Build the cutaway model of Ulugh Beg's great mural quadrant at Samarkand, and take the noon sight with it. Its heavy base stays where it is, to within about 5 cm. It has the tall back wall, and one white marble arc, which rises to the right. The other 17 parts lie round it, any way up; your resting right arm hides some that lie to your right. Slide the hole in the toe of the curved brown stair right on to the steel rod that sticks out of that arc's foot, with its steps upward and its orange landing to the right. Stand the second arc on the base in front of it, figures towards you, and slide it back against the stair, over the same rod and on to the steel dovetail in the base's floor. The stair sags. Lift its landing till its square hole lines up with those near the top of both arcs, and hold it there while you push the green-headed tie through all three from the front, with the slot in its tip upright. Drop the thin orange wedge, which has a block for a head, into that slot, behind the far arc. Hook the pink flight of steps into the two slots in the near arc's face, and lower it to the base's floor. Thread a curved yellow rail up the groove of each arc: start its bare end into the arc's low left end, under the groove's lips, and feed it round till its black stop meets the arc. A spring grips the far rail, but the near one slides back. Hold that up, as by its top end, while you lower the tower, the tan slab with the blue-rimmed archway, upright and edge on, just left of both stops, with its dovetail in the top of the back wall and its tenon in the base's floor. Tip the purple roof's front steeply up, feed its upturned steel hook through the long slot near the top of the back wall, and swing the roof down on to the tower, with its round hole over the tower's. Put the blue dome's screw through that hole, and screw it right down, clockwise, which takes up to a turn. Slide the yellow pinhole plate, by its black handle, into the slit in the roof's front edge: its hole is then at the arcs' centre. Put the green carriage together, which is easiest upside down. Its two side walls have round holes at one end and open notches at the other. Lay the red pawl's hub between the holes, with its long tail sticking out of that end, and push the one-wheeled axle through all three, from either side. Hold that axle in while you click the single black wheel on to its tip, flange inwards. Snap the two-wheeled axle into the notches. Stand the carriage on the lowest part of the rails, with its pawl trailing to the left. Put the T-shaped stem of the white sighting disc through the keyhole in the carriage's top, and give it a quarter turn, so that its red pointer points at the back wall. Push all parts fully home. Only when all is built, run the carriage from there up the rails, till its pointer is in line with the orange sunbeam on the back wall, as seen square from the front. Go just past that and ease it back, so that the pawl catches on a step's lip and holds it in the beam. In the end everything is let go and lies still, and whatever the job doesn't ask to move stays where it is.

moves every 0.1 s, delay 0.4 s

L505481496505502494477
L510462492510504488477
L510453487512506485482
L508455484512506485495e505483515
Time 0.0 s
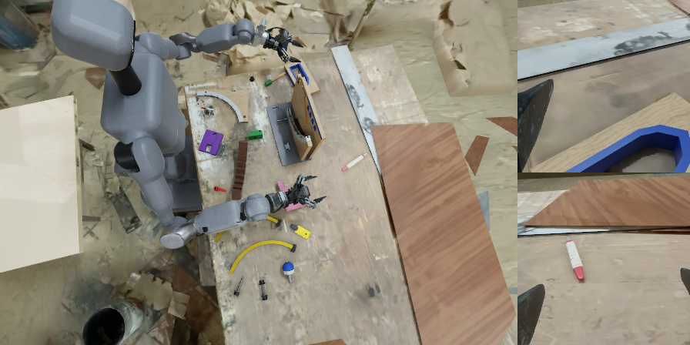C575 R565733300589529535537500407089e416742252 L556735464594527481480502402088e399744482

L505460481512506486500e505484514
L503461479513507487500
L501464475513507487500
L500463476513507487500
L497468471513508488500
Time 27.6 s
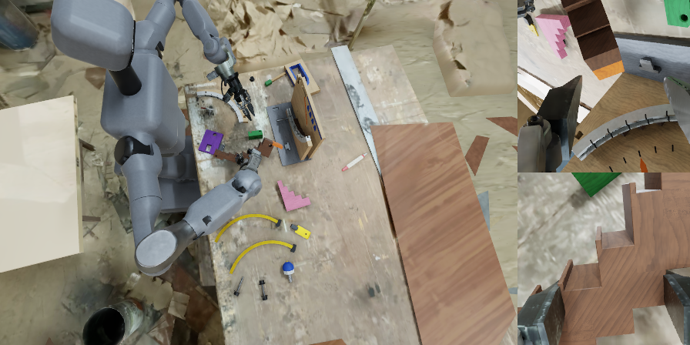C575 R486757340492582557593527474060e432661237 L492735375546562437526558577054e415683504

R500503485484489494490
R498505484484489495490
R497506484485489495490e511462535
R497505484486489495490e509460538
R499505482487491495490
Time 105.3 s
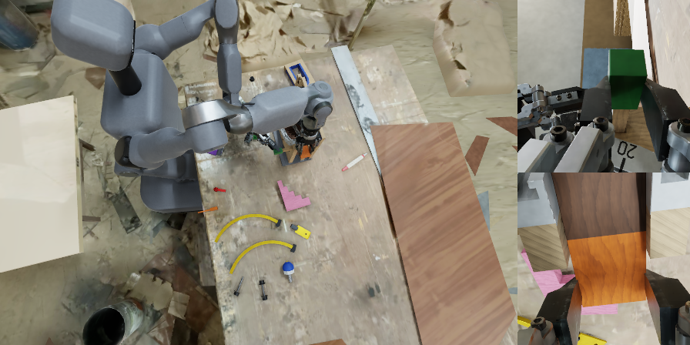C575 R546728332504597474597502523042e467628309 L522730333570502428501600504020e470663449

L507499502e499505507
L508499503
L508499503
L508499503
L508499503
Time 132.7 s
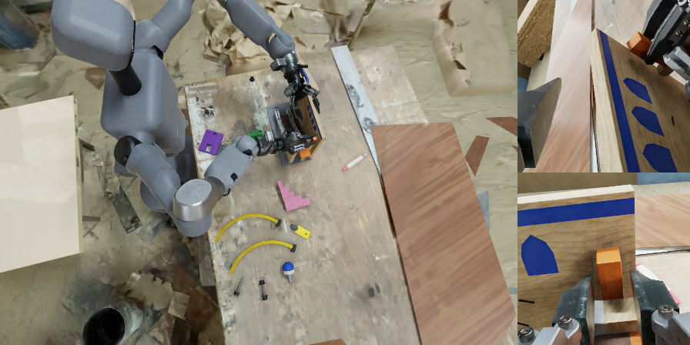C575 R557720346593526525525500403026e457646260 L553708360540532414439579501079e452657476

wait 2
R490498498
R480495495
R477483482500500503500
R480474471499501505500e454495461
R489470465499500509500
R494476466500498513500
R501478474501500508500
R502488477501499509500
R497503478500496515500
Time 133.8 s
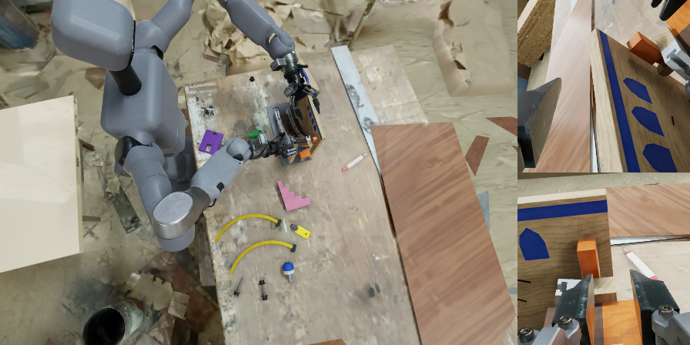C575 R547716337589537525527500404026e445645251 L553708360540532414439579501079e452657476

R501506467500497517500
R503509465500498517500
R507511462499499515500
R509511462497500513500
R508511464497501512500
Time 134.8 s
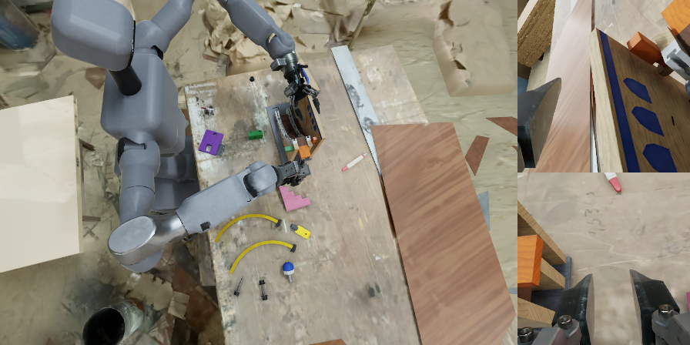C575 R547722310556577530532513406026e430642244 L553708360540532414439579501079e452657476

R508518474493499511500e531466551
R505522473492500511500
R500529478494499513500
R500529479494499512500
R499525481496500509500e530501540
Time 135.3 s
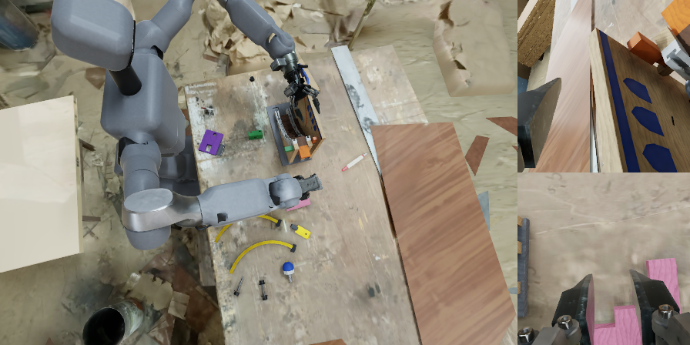C575 R551731297537590523532510406026e441630260 L553708360540532414439579501079e452657476

R497521486497500507500
R496518488497500506500
R496514493499501505500e515505520
R497511494499501504500e513503521
R498509492498500503500
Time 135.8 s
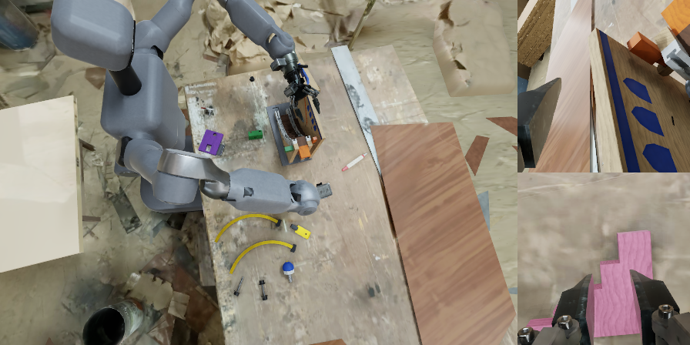C575 R550743290520596518532511406026e455626280 L553708360540532414439579501079e452657476

R499508494
R499507496499500502500e511503519
R498507496500500503500e513504525
R498507493498500503500
R499505493
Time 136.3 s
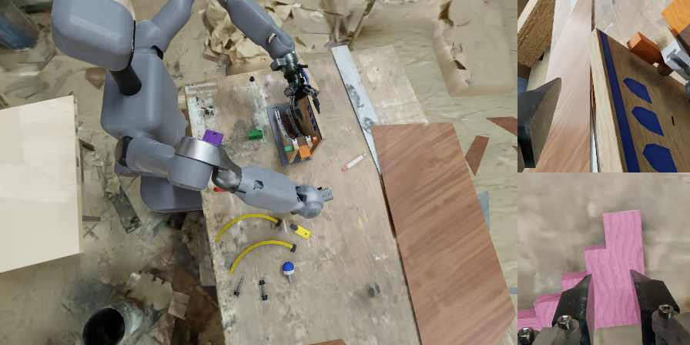C575 R548748288513598517530513406026e462628288 L553708360540532414439579501079e452657476

R500502498
Re503500510
Re503500510
R500500498
hold
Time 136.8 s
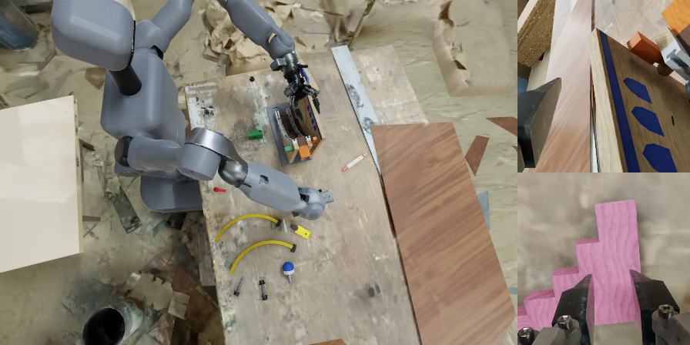C575 R548751287510598517530513405026e465630293 L553708360540532414439579501079e452657476

hold
hold
R501513502500499500540
R502524504500499500540
R500524504500500501540
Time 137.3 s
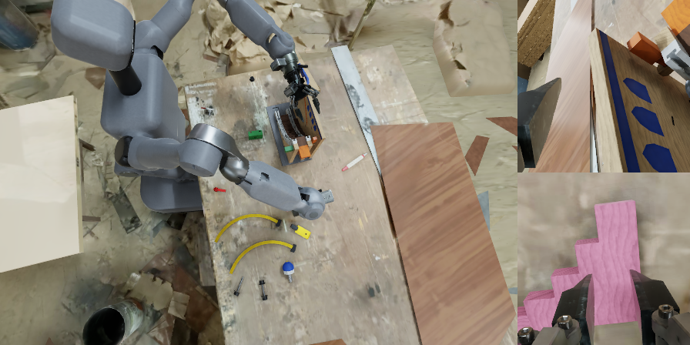C575 R548751287510598517530513405026e466630295 L553708360540532414439579501079e452657476

R500519504500500501525e509510510
R502516503500500500513e509509511
R500516501499499500505
R499511499
R500509500
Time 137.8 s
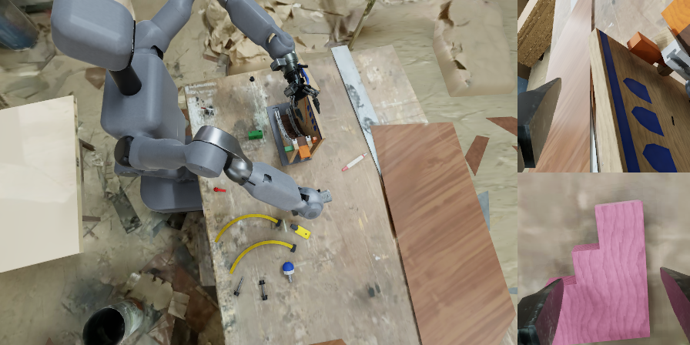C575 R549758288510598518530514406074e469634296 L553708360540532414439579501080e452657476

R500508501
R501508502
R501508502e505506506
R501508502e505506507
R500508500
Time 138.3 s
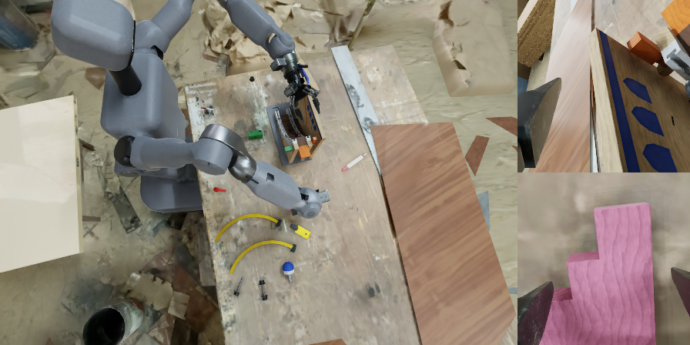C575 R548764289510598517531513406079e471637299 L553708360540532414439579501080e452657476

R500504499
hold
hold
hold
R501500500500500500460
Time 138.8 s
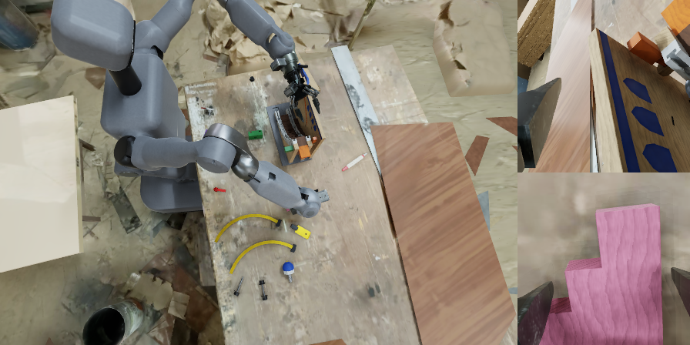C575 R549767290510598517531513406079e473639300 L553708360540532414439579501080e452657476

R501500500500500500460
R500500500500500500460
R499500500500500500460
R499500500500500500460
R499500500500500501460
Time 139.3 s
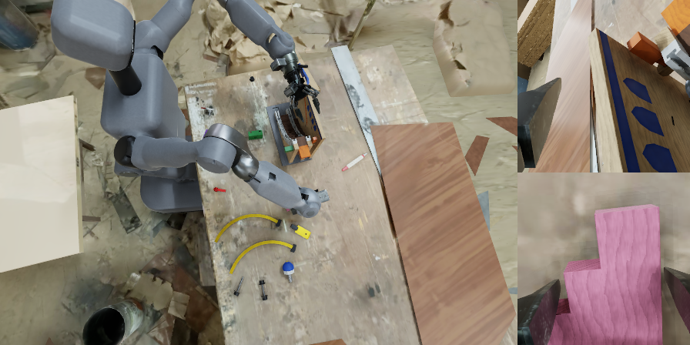C575 R549767289510598517531513406056e473639300 L553708360540532414439579501080e452657476

hold
hold
hold
hold
R500490500
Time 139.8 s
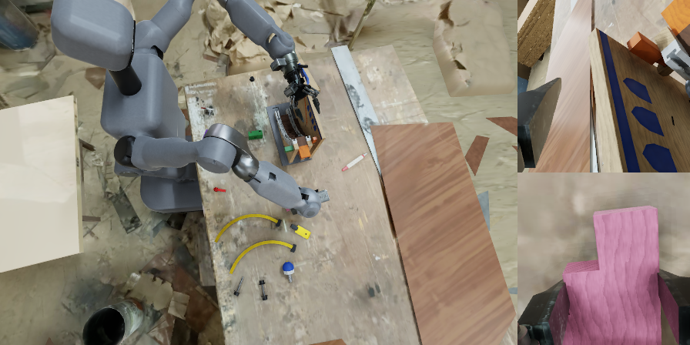C575 R549767289509598517531513406056e473639300 L553708360540532414439579501080e452657476

R500479500
R502462502500495494490
R502452504501490489490
R495446503502488486490
R489445500502488485490
R477447493502490484490e441455467
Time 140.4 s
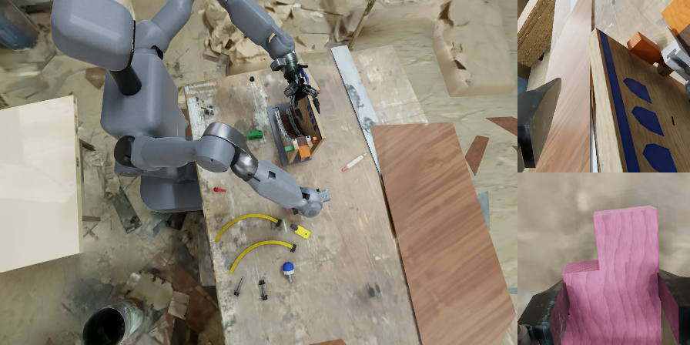C575 R549761289511598517534512407056e469633299 L553708360540532414439579501080e452657476

R470449489503491483490e432459459
R466462494506494485490
R466476494505497486490
R465486492505499488490
R464496498507500488490e452494467
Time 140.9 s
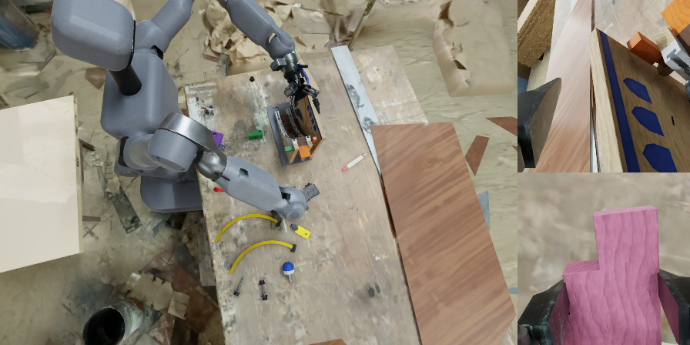C575 R541736287532592523555502417056e449615292 L553708360540532414439579501080e452657476

R465505504509502486490e455501462
R470508508509502489490
R477514516508502491490
R484518522508503490490
R481523527509503491490
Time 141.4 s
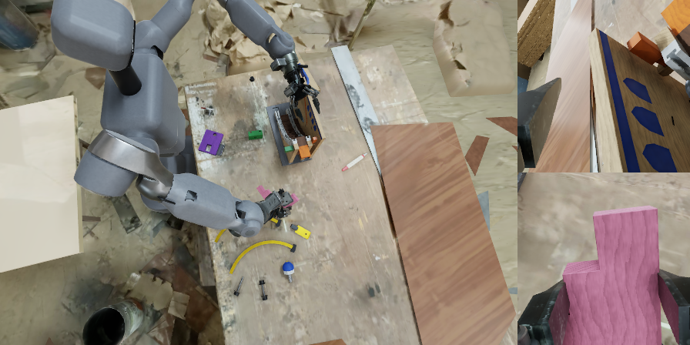C575 R524730285552579532558495418056e426608277 L553708360540532414439579501080e452657476

R487522530508503492490
R493521533507503492490e508526470
R496520537507502492490e510533464
R497512527507501495490
R500509528506502494490
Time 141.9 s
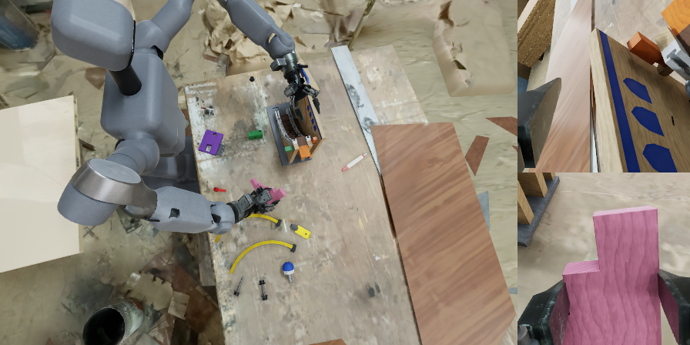C575 R516738294567564538553496415056e421614265 L553708360540532414439579501080e452657476

R506508531505503491490
R502512542507502491490e508557458
R501509529505501495490e494552458
R505502528507504493490
R511498532506505489490
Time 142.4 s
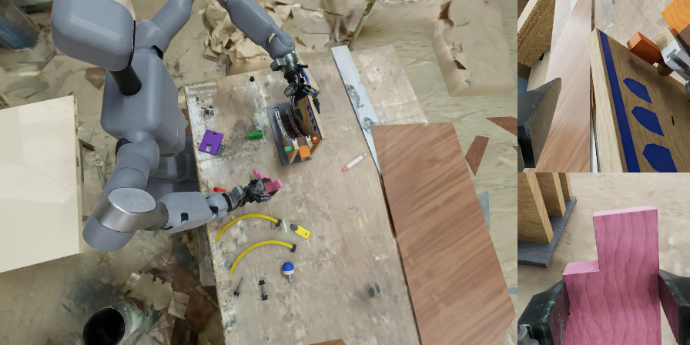C575 R517744307576550540549495413056e426628252 L553708360540532414439579501080e452657476

R507503539508504490490e510576473
R506502538509506489490e523574486
R508499534510509487490
R503502529507505491490
R497507533506503493490e542540519
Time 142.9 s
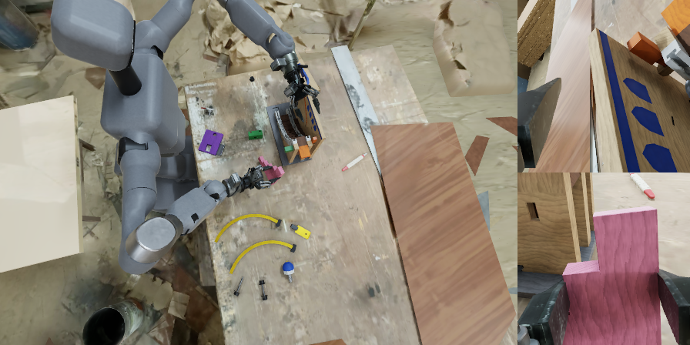C575 R520747323585535540545494411056e433653241 L553708360540532414439579501080e452657476

R499501525506505491490e532546517
R499501524507505492490
R499503515504503496490
R502505511502501498490e503525503
R506504507502502498490e498526500
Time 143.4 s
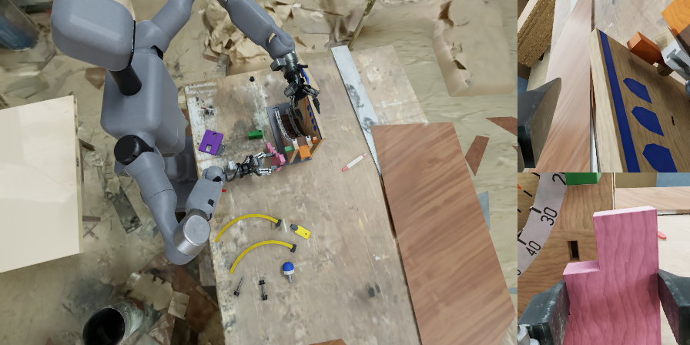C575 R522745335594512532532496405056e449675244 L553708360540532414439579501080e452657476

R507504505503503498490
R506503506502502497490
R505502507502501497490
R505503505e501516503
R505502505502501498490e499517502
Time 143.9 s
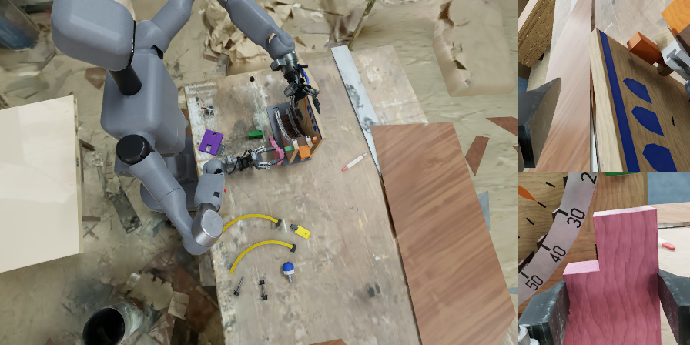C575 R524747341596505528528499404056e456688248 L553708360540532414439579501080e452657476

R504501504502502498490
R503501502
R501499502
R501498500
R501498500
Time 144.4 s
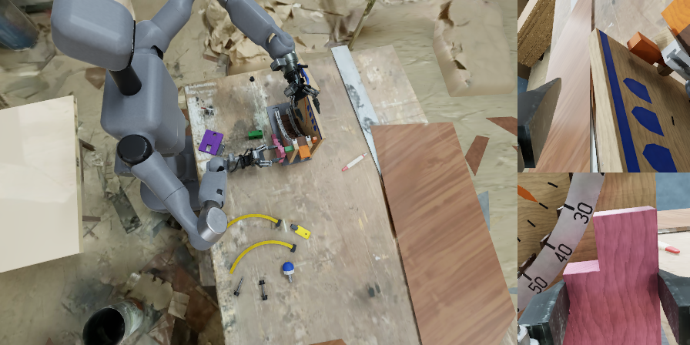C575 R526749343596501526526500404056e458694251 L553708360540532414439579501080e452657476

R501498500
R501498500
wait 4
R503499501
R506499501
R505499502
R502499501
hold
hold
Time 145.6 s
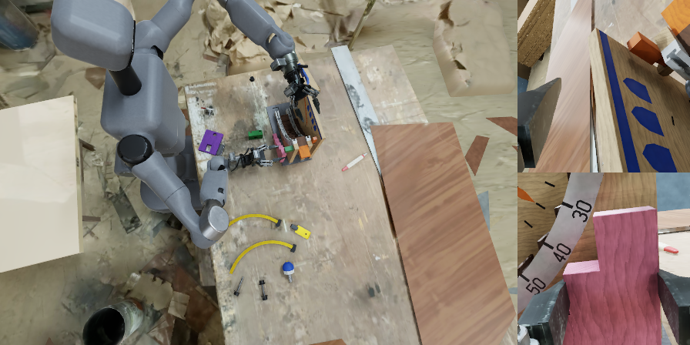C575 R527749344597501526526501403056e459695252 L553708360540532414439579501080e452657476

hold
R501499501
R503498501
R504498501
R505498501
R505499502
R505499502
R505499502
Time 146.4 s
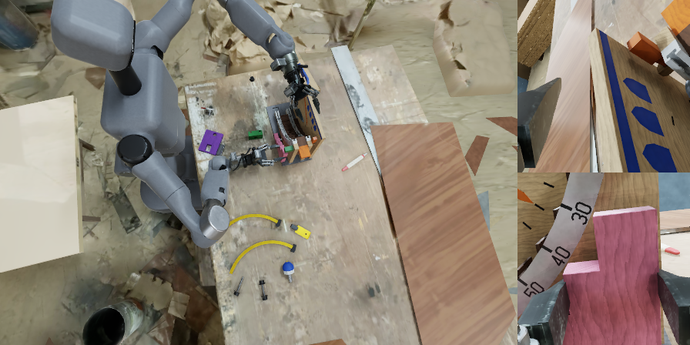C575 R528749344597501526526501403056e459695252 L553708360540532414439579501080e452657476

R505499501e498503499
R506499501e498503499
R500500500
R500500500
hold
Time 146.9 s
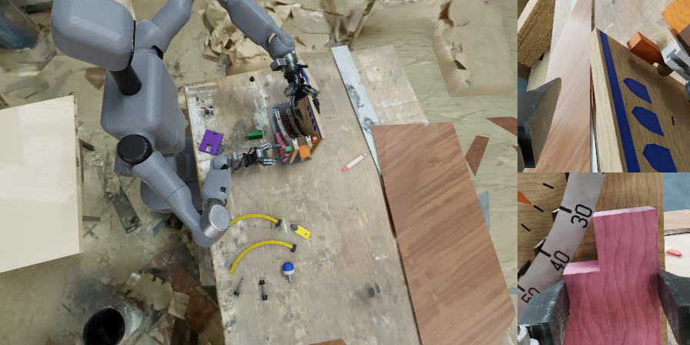C575 R530749345597501526526501403056e459695253 L553708360540532414439579501080e452657476

hold
hold
hold
R499500499
R498499499
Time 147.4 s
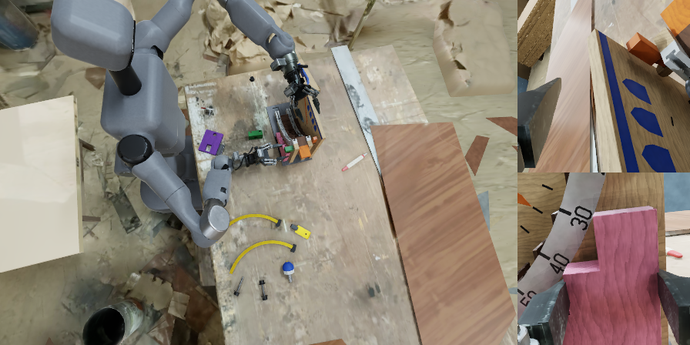C575 R531748345597501526526501403056e459695252 L553708360540532414439579501080e452657476

R498499499
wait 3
R501500499
R503500499499500500490
R504501500
R504501500
R504501500
R505500500
R504500500
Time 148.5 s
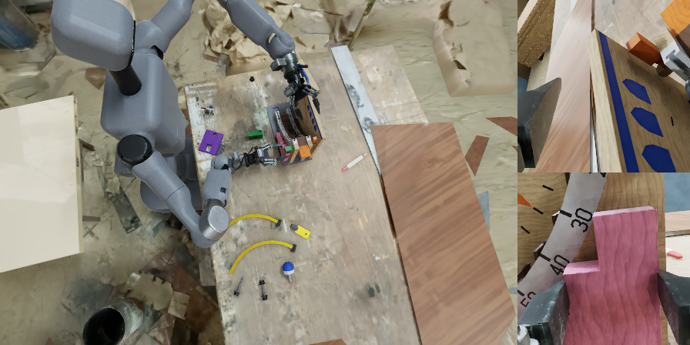C575 R531748345596501526526500404056e459695252 L553708360540532414439579501080e452657476

R502499500
hold
hold
hold
hold
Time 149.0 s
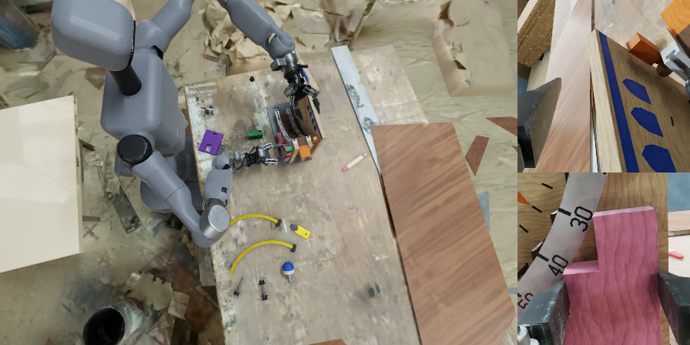C575 R532748345596501527527500404056e459695253 L553708360540532414439579501080e452657476

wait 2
R501503499
R501505499
R500507499
R499508499
R499509499
R499509499
R499507499
R499504499
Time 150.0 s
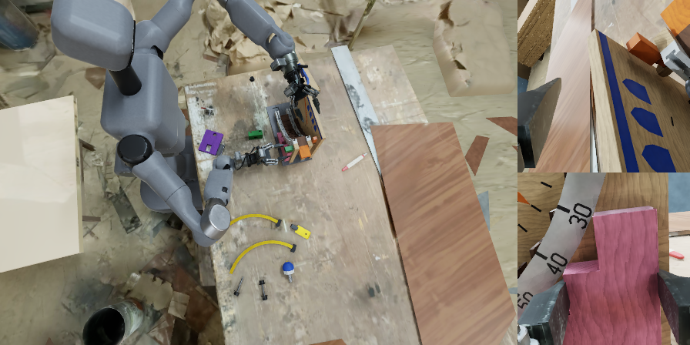C575 R532750345596500526526500404056e460696253 L553708360540532414439579501080e452657476

R499504499
R499504499
R499504499
R499504499
R499504499
